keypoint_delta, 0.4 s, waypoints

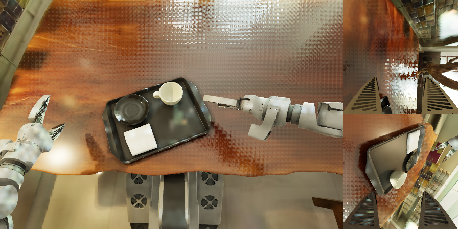R 149 601 320, -78 47 42, -59 -78 -21, 118. L -436 603 281, -6 47 88, -4 -88 47, 119. Camera 753, -1 91 41, 100 1 0

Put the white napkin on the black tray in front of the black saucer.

R506501501502503502497496502 L500500500499497502500505498
